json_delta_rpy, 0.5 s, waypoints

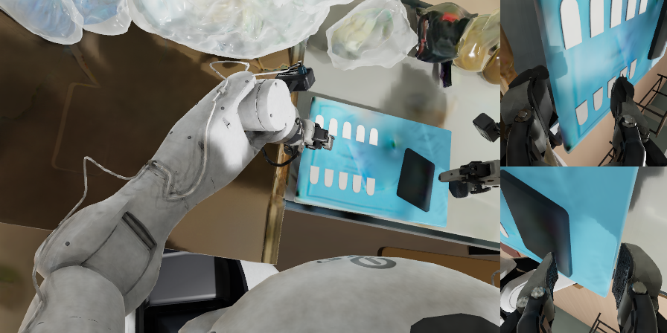R 266 -490 69, -1 54 -84, -23 -82 -53, 54. L 346 -181 73, -6 -73 -68, -19 -66 73, 53. Camera 148 199 852, 18 -29 -94, -6 -96 29

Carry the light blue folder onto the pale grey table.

{"right": {"position": {"x": 12.9, "y": -22.0, "z": -25.3}, "rotation": {"roll": 2.1, "pitch": -1.6, "yaw": -0.4}, "grip": 0.40}, "left": {"position": {"x": -10.5, "y": -55.9, "z": -11.3}, "rotation": {"roll": -3.8, "pitch": 0.6, "yaw": -1.6}, "grip": 0.40}}
